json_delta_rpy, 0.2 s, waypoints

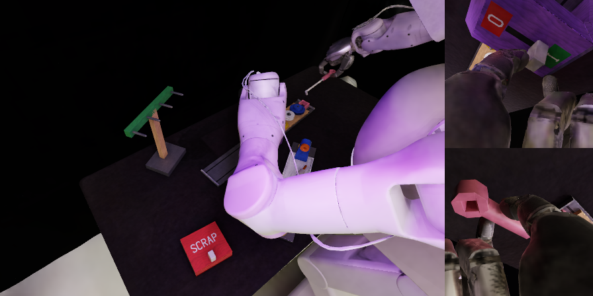R 515 -427 92, 1 -3 -100, -100 -3 -1, 13, tips -52 -85 193, -47 -102 193, -28 -77 100, -9 -79 93, 10 -87 83. L 502 -1 118, -2 -17 -99, 99 -15 0, 26, tips -49 79 196, -48 113 196, -23 75 103, -3 77 97, 16 85 87. Camera 59 525 703, 52 -42 -75, -63 -78 -1

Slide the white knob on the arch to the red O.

{"right": {"position": {"x": -0.1, "y": 0.1, "z": -0.1}, "rotation": {"roll": -0.1, "pitch": 0.0, "yaw": -0.1}, "grip": 0.00, "thumb": {"thumb_x": -0.1, "thumb_y": 0.1, "thumb_z": 0.1}, "index": {"index_x": 0.0, "index_y": 0.1, "index_z": 0.0}, "little": {"little_x": -0.1, "little_y": -0.1, "little_z": -0.1}}, "left": {"position": {"x": -0.6, "y": -0.7, "z": -3.0}, "rotation": {"roll": 0.0, "pitch": 0.0, "yaw": -0.1}, "grip": 0.27, "index": {"index_x": 0.2, "index_y": -0.5, "index_z": -0.2}, "little": {"little_x": -0.1, "little_y": 0.1, "little_z": -0.1}}}
